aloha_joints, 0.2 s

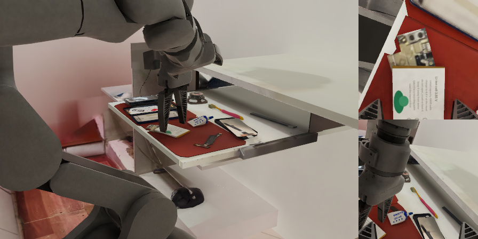R joints -154 -45 52 -144 33 -9 35, 383 -210 224, 67 62 -41, 74 -59 32, 93. L joints -20 -2 123 -79 69 -61 2, 428 -45 31, 0 0 -100, 95 31 0, 78. Camera -140 -875 389, 55 77 -33, 82 -58 0
[-0.350, -0.039, 2.153, -1.384, 1.202, -1.065, 0.031, 0.65, -2.683, -0.782, 0.912, -2.513, 0.581, -0.149, 0.608, 0.78]

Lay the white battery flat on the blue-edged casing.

[-0.337, -0.036, 2.157, -1.384, 1.194, -1.057, 0.009, 0.65, -2.683, -0.782, 0.912, -2.513, 0.581, -0.149, 0.608, 0.79]
